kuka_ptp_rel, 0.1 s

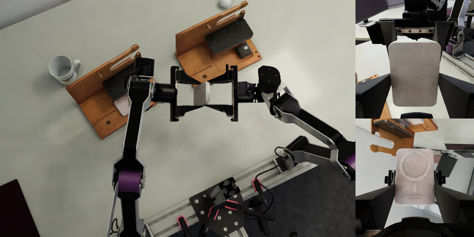R joints 12 65 29 21 -48 -20, 279 -98 243, 46 87 -18, -89 44 -14, 66. L joints -31 121 98 -50 70 -100, 292 -79 223, -38 -86 -33, -89 44 -13, 66. Camera -22 148 1407, 23 -11 -97, -44 -90 0

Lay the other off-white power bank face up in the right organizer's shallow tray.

R: PTP_REL {A1 -0.07, A2 0.03, A3 -0.15, A4 0.01, A5 -0.18, A6 0.13}
R: GRIP(24.8)
L: PTP_REL {A1 0.17, A2 -0.16, A3 -0.12, A4 0.13, A5 0.14, A6 -0.29}
L: GRIP(25.0)
